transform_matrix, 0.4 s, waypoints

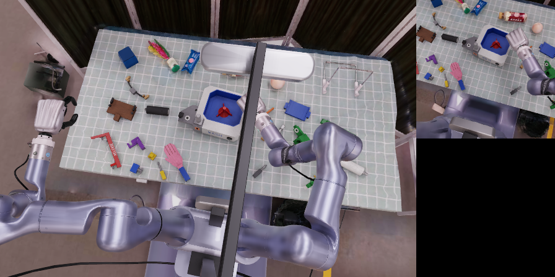R 465 -83 126, 0 8 -100, 71 70 6, 29, tips -28 94 112, -47 118 137, -41 79 80, -55 82 68, -71 77 58. L 319 500 284, 50 -41 -76, 85 7 52, 27, tips 9 101 120, 30 119 148, 33 77 94, 46 80 80, 63 78 73. Camera 20 15 1177, 28 4 -96, 14 -99 0
right matrix: -0.705 0.709 0.003 0.465 0.707 0.703 0.078 -0.083 0.053 0.057 -0.997 0.126; gripper: 0.029; thumb: -0.028 0.094 0.112; index: -0.047 0.118 0.137; middle: -0.041 0.079 0.080; ring: -0.055 0.082 0.068; little: -0.071 0.077 0.058
left matrix: 0.165 0.848 0.503 0.319 0.909 0.068 -0.412 0.500 -0.384 0.525 -0.760 0.284; gripper: 0.027; thumb: 0.009 0.101 0.120; index: 0.030 0.119 0.148; middle: 0.033 0.077 0.094; ring: 0.046 0.080 0.080; little: 0.063 0.078 0.073

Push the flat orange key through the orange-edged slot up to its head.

right matrix: -0.734 0.645 0.215 0.487 0.631 0.764 -0.136 -0.151 -0.252 0.036 -0.967 0.049; gripper: 0.036; index: -0.047 0.117 0.137
left matrix: 0.164 0.848 0.504 0.319 0.909 0.068 -0.411 0.500 -0.383 0.525 -0.760 0.284; gripper: 0.032
